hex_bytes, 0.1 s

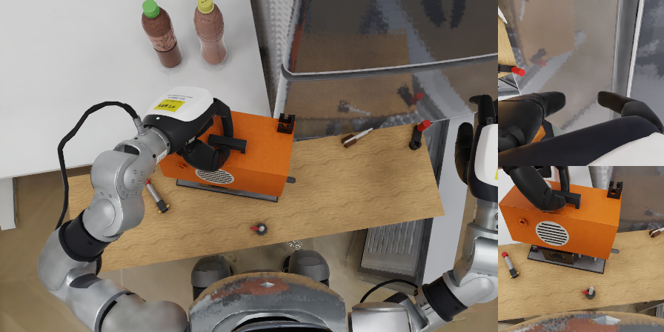R 374 610 220, 1 60 80, -4 -80 60, 38, tips -19 96 190, -19 147 198, -18 100 111, -38 101 108, -57 106 101. L -37 655 182, 62 77 -18, 18 8 98, 16, tips 10 105 187, 12 137 192, 12 102 112, 31 108 109, 49 113 101. Camera 891, 0 98 21, 100 0 0

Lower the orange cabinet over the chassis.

8008008008008008009D08008008008008008008008008008008008008008008008387EB83F7E27F880AFFF800800800800800800800800800800800800800800800
